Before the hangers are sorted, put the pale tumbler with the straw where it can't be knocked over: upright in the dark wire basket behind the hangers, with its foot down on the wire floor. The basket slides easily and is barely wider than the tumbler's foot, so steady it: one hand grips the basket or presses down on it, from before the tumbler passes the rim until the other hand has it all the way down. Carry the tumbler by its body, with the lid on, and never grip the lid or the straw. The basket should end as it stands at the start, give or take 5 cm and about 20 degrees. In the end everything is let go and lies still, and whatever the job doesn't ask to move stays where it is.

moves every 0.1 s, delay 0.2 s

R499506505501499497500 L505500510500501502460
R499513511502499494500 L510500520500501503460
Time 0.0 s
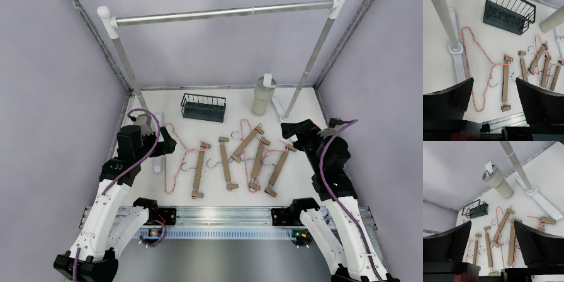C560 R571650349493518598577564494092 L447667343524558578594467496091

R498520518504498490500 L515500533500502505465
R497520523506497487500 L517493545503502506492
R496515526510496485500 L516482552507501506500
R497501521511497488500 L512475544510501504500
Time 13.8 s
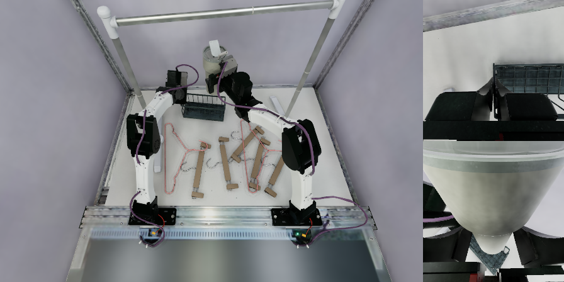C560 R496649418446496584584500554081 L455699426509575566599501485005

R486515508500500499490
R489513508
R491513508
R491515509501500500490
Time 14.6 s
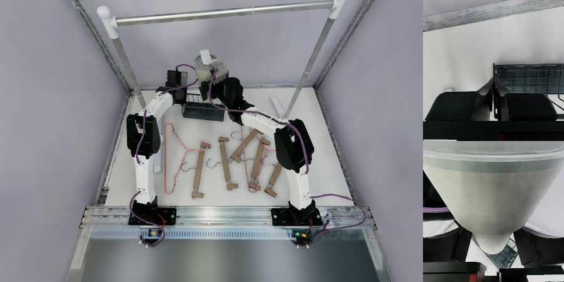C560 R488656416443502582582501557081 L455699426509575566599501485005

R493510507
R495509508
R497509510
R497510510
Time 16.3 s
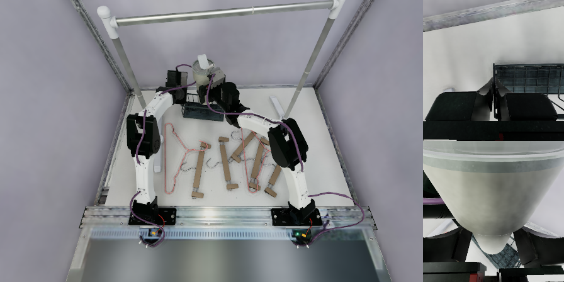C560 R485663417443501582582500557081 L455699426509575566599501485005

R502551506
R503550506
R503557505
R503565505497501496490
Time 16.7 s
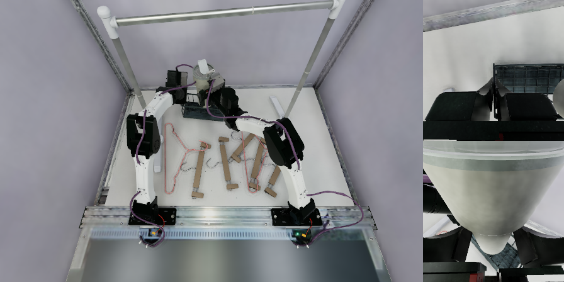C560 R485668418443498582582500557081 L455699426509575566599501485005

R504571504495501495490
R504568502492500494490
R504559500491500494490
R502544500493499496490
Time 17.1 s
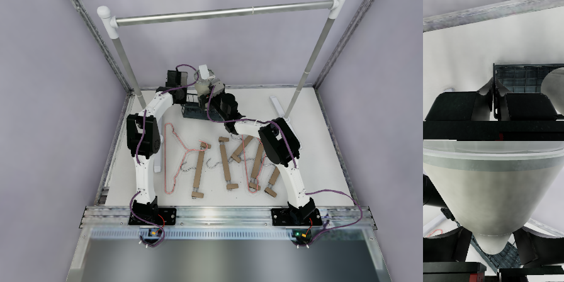C560 R485677418444498583583498556081 L455699426510574566599501485005

R501541499493499496490
R501544498492499495490
R502547498491499494490
R502549498490499494490
R502551497490499493490
R502553497489499493490
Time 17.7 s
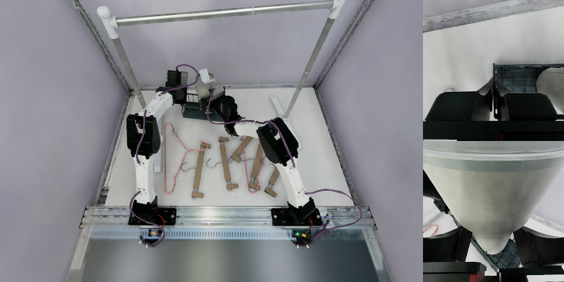C560 R486682418444501583583498556081 L455699426510574566599501485005

R502554496489499493490
R502557496488499492490
R502557496488499492490
R502557496488499492490
R502557496488498492490
R502557496488499492490
R502556496488499493490
R502556496488499493490
R502556496488499493490
R502556496488499493490
R502556496488499493490
R502555496488499492490
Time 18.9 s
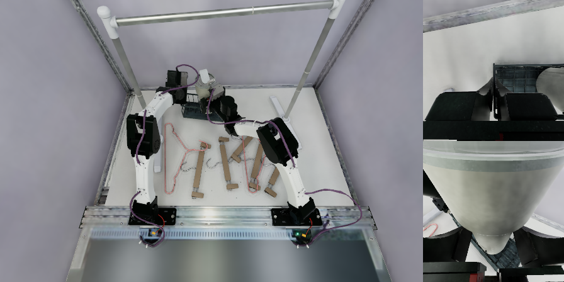C560 R486682418444502583583498556081 L455699426510574566599501485005

R503554495488499492490
R503553495488498491490
R503554495487498490490
R503554495487499490490
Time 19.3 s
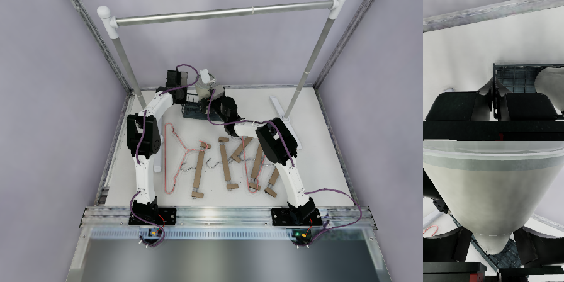C560 R486683419444499583583500556081 L455699426510574566599501485005

R503542495489499492514 L500495500501500500540
R503531495491500494512 L500490501502500500540
R503516495494500496511 L500488501502501500535
R504494495499501500500 L501483503504502501500
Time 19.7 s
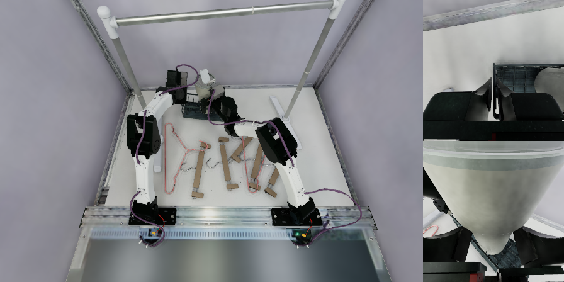C560 R486684418444500583583500556086 L455700426509575566599500486026

R504485496502501501500 L502482503504502501500
R509479489 L502473504507503501500
R513473483503501502500 L502464504508503501500
R521472472503501501500 L502450504511503500500
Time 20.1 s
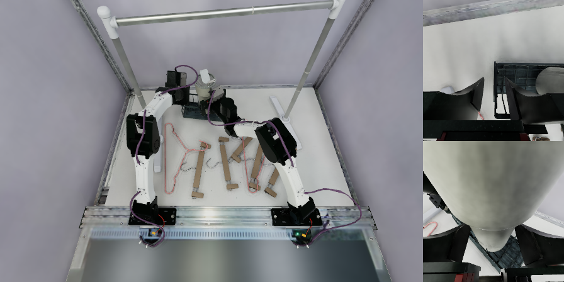C560 R486686418444502583583500556091 L455700425509576565599499488045

R525471465503501502500 L502436505514503500500
R526473464504501502500 L501428504516503500500
R523472468505501503500 L501428503516503500500
R519474474506501503500 L501436503514503500500
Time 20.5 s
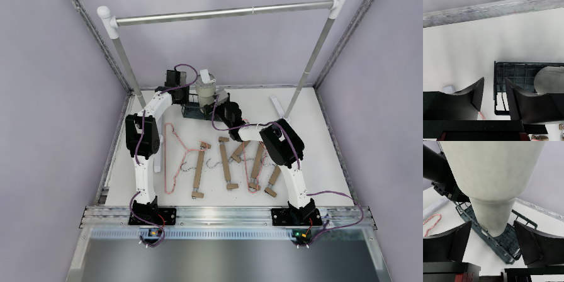C560 R492686410444505582583500556091 L454697425509574566599498488045

R513476482505501503500 L501450503512503501500
R511477485505501503500 L501461503510503501500
R510476487505501502500 L501464503509503501500
R510477486504501502500 L501463503509503501500
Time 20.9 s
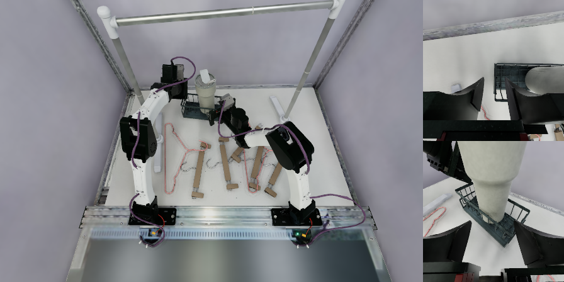C560 R497685402444504582583500556091 L454687425510569571599498488045

R509477488504501502500 L502462503509503501500
R508477489504501502500 L502461502510503501500
R508479489504501502500 L502459502510503501500
R508481489503501502500 L502458502510503501500
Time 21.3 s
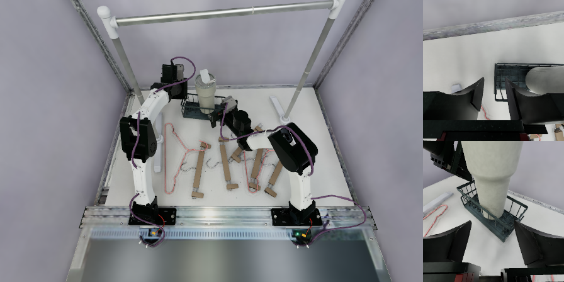C560 R499685399444504582583500556091 L454687425510569571599498488045

R508481489503501502500 L502459503510503501500
R506480492504501502500 L502462503509503501500
R505479494504501502500 L502463503509503501500
R503479496504501502500 L502463503509503501500
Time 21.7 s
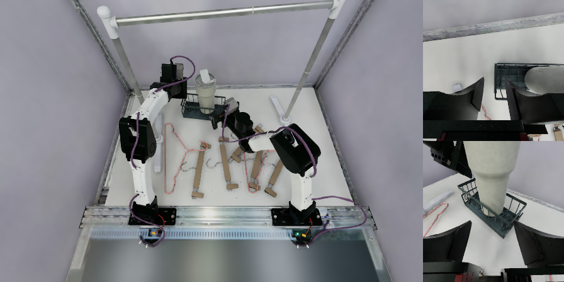C560 R501685397444504582583500556091 L454685425510569572599498488045

R503480496504501502500 L502463503509503501500
R503481496503501502500 L502463503509503501500
R503481496503501502500 L502463503509503501500
R503481496503501501500 L502465503509503501500
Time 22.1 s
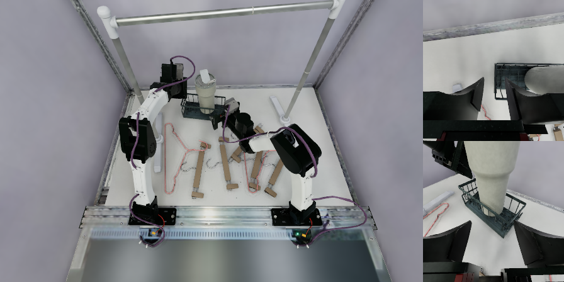C560 R501685396444504582583500556091 L454685425510569572599498488045

R503481496503501501500 L502472503507503501500
R503481496503501501500 L503484504505502501500
R503482496503501501500 L503494505503502502500
R503483496503501501500 L503498505502502502500
